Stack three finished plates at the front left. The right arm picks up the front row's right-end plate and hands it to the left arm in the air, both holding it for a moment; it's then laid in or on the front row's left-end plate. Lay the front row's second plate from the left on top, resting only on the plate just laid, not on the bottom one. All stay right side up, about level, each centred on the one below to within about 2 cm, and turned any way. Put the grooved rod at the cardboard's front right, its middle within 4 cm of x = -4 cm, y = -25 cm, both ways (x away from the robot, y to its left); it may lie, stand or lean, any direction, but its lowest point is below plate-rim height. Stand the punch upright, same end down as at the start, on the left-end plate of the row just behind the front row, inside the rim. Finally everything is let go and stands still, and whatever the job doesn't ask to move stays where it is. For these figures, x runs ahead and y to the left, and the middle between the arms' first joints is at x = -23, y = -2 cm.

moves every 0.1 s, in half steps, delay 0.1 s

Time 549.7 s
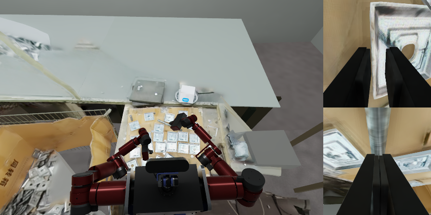C555 R521813424444578528454499411000e591761343 L474823348505593463512463408013e424773330

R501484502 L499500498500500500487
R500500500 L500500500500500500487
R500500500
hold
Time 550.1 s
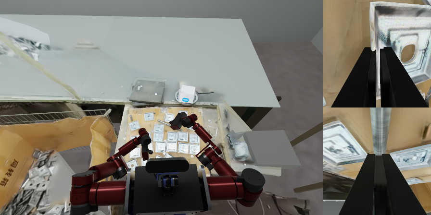C555 R521811424444578528454499411000e591761344 L474823348505593463512463408003e424773329

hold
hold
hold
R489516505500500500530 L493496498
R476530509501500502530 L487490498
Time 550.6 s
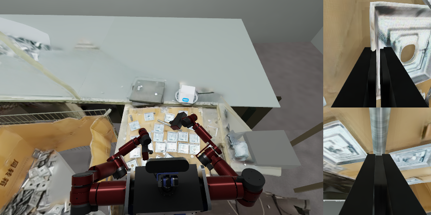C555 R521811425444578528454499411006e591761344 L473823348505593463512463408003e424773330

R478530504501500502517 L489470499
R486526502 L494452500
R492524500 L472454498499492498498
R496522499 L448462493498486499498
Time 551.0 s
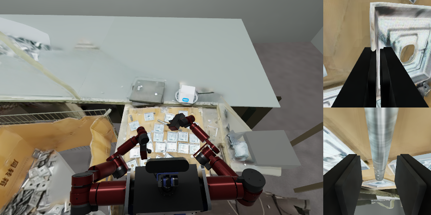C555 R517817426444577529454499411030e586758344 L470815348506593463513462408003e422774330

R499522498 L417484488496478499498
R499522498 L393496485496470499498e430542461
R499512498 L399504485496470499498
L415506488496474499498
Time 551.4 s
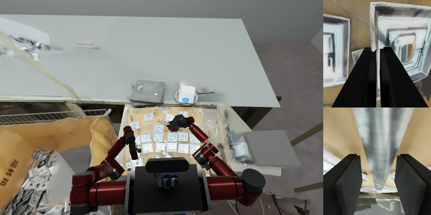C555 R517822426444577529454499411030e584757344 L452811345513591462529460413003e411779325

R498500501500500500470 L448520493498486499498
R500500500500500500470 L478534496
R500500500502498499483 L493532496e474504491
R500500500500500500483 L498524499e480500496
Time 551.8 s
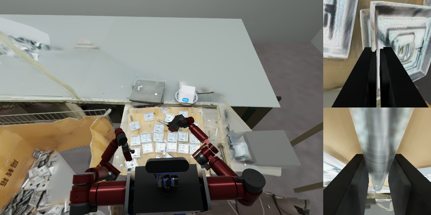C555 R517822426444577529454500411018e584757344 L443816344518591462536458417003e403783319

R500490500500500500483 L496512499
R500482500
R500480500
R501480502
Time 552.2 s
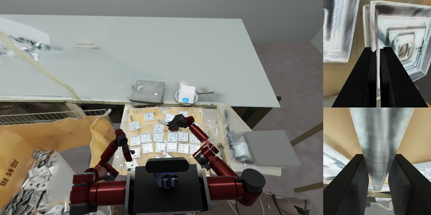C555 R517819426444577528455500411018e585758344 L443818344517591462536458417003e401783319

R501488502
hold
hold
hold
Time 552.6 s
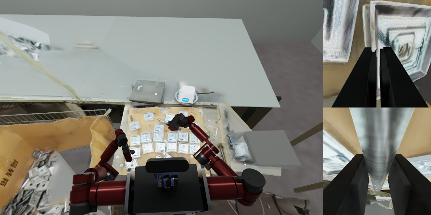C555 R517817426444577529455500411018e586758344 L443818344517591462536458417003e401783319

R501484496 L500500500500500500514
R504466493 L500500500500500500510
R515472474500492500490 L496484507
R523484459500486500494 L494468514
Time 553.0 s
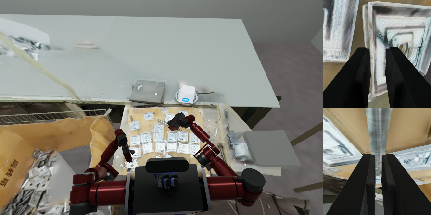C555 R517813424443577528456500410002e589760343 L442818344517591462536458417013e401783320

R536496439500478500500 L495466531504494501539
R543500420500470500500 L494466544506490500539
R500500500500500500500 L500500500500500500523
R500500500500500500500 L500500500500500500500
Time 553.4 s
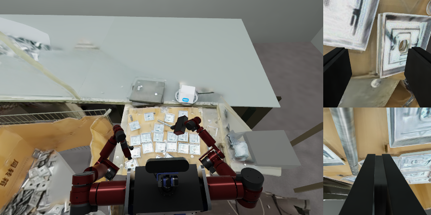C555 R523811413440578520469500405000e598769340 L441812349518591464539460417051e401779324

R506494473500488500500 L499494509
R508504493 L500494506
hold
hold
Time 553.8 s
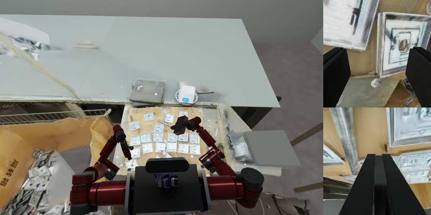C555 R523810412439577518471500404000e597768340 L441812349518592464539460417052e401779324

hold
R489508520499508498531 L499496523504494501500
R479514542499516498531 L497492545509486501500
R473516550499520498518 L494486575513478502500
R471518555499522496500 L491480601518470503500
R479518536499514496500 L489476614522466504500
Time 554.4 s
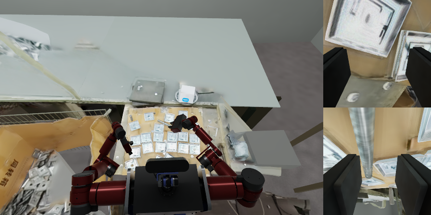C555 R520814421443578525459499409031e592763342 L440810362521594474551467420052e401775328

R488516516 L488476619522466504500
R494520506 L488474619522466504500
R496520501 L489474621522464504500
R500522500 L489476622522464504500
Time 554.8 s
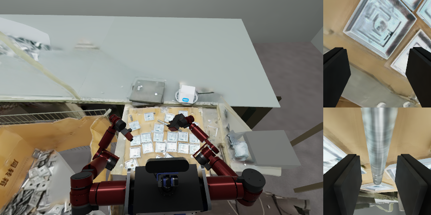C555 R517819425445579528455500411031e586758344 L438805388523597497572481433052e401767335

R499522498 L488474619522466504500
R498514499 L489476621522464504500
L490478618522466504500
R500498500500502500469 L489484616520472504500
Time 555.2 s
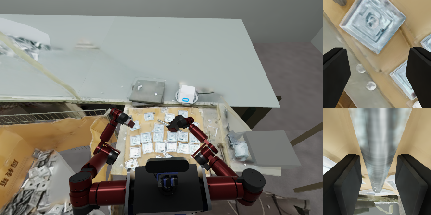C555 R517822425445579527455500411031e584757344 L435801415518597519588493453052e404756342

R500498500500502500469 L490488612516474504500
R500502500500500500483 L493488586511480503500
R500500500500500500483 L495488560509488501500
R500500500500500500483 L499494530504494501500
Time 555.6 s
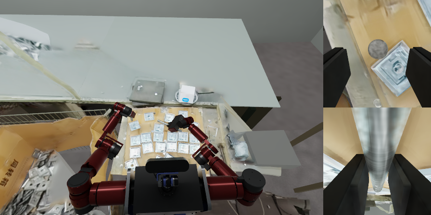C555 R517822425445579528454500411018e584757343 L433799437511594533595499469052e410743348

L501496504
hold
hold
hold
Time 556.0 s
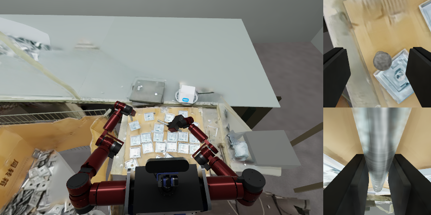C555 R517822425445579528454500411018e584757344 L433798439510593534596500471052e411739349

R511498503500492500490
R519496509500486500490
R533496505502490499490
R538494495
R548504487500496500490
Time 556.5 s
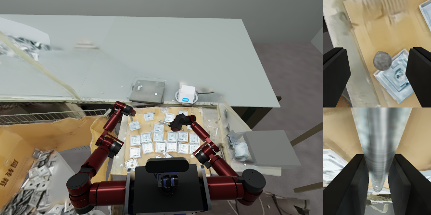C555 R522821425444579524461500408018e587756345 L433798439510593534596500471052e412739349

R550504487
R550502487500496500490 L506512500500500500486
R549504483500494500490 L510524499500500500486
R549502483500490500490 L508528498500500500495
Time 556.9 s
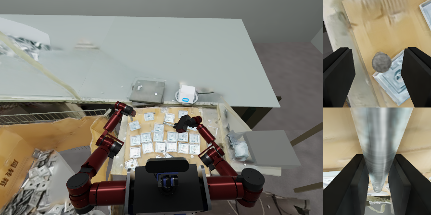C555 R532822422443579522465500406018e598765343 L434800439510593534596500471042e412740349

R549502481500488500490 L504528499
R543500483500492500490 L501530498
R539502484500492500490 L499530498
R522500491500494500514 L499530498
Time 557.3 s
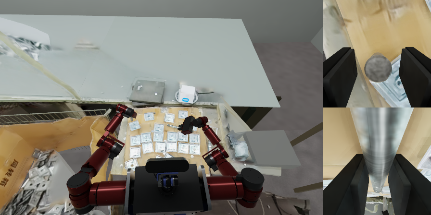C555 R542822417441579517473500404018e605768341 L435806439510593534596500471039e413742349

R506500500500500500509 L502528499
R502500501497500489500 L502516499500500500461
R506500498493500477500 L499502498500500500461
R502496499493500471500 L500500500500500500478
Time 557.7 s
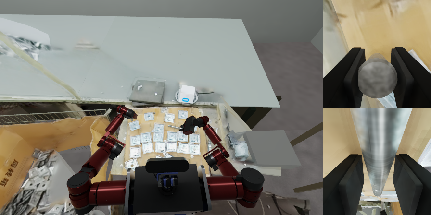C555 R544823416446583514474499403027e605767342 L435810438510593534596500471021e413743348

R502498501492500467500 L500500500500500500482
R501498502493500469500 L500500500500500500482
R501496502495500470500 L500500500500500500482
R498498501497500484500
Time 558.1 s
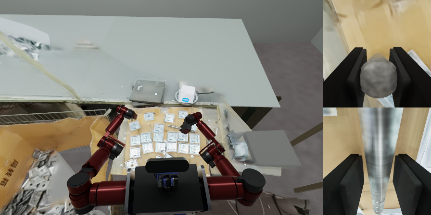C555 R546823416468594508474500404027e596758347 L435810439510593534596500471019e413743348

R496502501499500496500
R500504500499500498473
R498498501499500498473
R498498501500500500483
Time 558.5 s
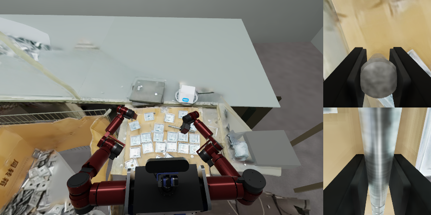C555 R546824416472596507474500404018e591754348 L435810438510593534596500471019e413743348

R498498501502500499483
R500500500502500499483
hold
hold
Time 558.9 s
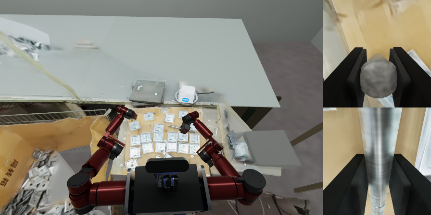C555 R545824416472596508474500404018e591754348 L435810438510593534596500471019e413743348

hold
hold
hold
hold
hold
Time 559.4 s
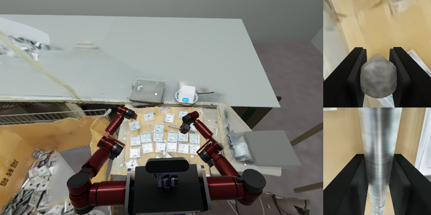C555 R545824416472596508474500404018e591754348 L435810438510593534596500471019e413743348

R500484500 L498484501
R500468500 L498468501
R501462502 L501462496500502500490
R501460502 L503460489500504500490
R503464489500496500490 L508474464500520500490
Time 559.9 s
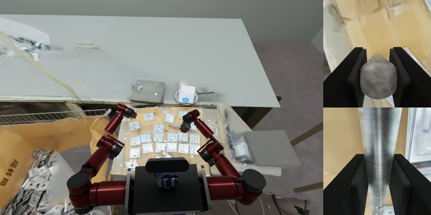C555 R545817416473596508474500404018e593754348 L435804437510594534595500469019e411744348

R507468475500490500490 L513492440500534500490
R514484450501482502490 L513504427499540498490
R520498429501474502490 L515506424500540500490
R526506413498470501490 L512504423500540500490
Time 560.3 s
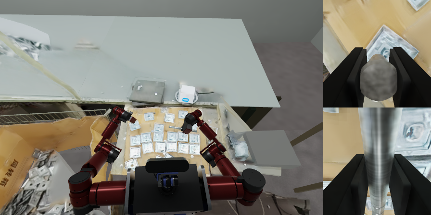C555 R547811407472596505485500401018e599759347 L438801424519594530584500446019e405756343

R526504406500468500490 L514504423500540500490
R525506405500468500490 L512504423500540500490
R527506402498468501490 L514504423500542500490
R527504402498466501490 L512504423500540500490
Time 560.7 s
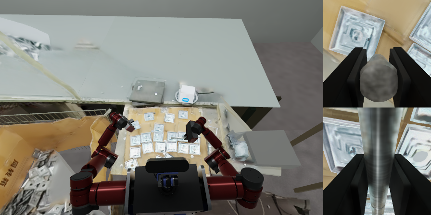C555 R553811387472596497510500400018e608771339 L442801407528593522563500422019e398765337

R527504402500468500490 L514504423500540500490
R527504404500468500490 L514502423500540500490
R527504402500466500490 L514502423500540500490
R525502403500466500490 L515502424500542500490
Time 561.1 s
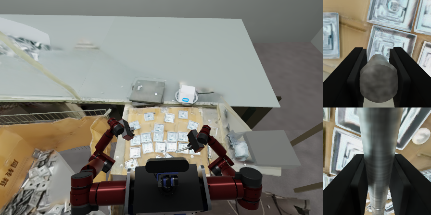C555 R558812365473596490535500406018e615779330 L445801390533593513535500406019e394770331

R527502402500466500490 L514502423500542500490
R525502405500468500490 L514500423500540500490e499520482
R527502402498466501490 L516500422500540500490e501520483
R524506413498468501490 L518502430500538500490
